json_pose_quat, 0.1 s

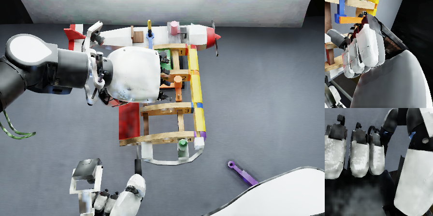R 329 100 95, 57 -76 -30, 3 -34 94, 14, tips 38 91 68, 40 52 73, 25 72 4, 40 72 -9, 54 69 -26. L 497 107 118, -24 -5 -97, 6 -100 3, 13, tips 31 -88 67, 31 -50 67, 17 -69 6, 31 -69 -8, 46 -70 -20. Camera 169 52 745, 44 0 -90, 0 -100 0
{"right": {"position": [0.329, 0.100, 0.095], "rotation": [0.543, 0.784, 0.186, 0.238], "gripper": 0.014, "thumb": [0.038, 0.091, 0.068], "index": [0.040, 0.052, 0.073], "middle": [0.025, 0.072, 0.004], "ring": [0.040, 0.072, -0.009], "little": [0.054, 0.069, -0.026]}, "left": {"position": [0.497, 0.107, 0.118], "rotation": [0.020, 0.992, 0.027, -0.121], "gripper": 0.013, "thumb": [0.031, -0.088, 0.067], "index": [0.031, -0.050, 0.067], "middle": [0.017, -0.069, 0.006], "ring": [0.031, -0.069, -0.008], "little": [0.046, -0.070, -0.020]}}

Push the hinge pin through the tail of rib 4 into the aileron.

{"right": {"position": [0.332, 0.101, 0.095], "rotation": [0.540, 0.786, 0.186, 0.238], "gripper": 0.000}, "left": {"gripper": 0.000}}
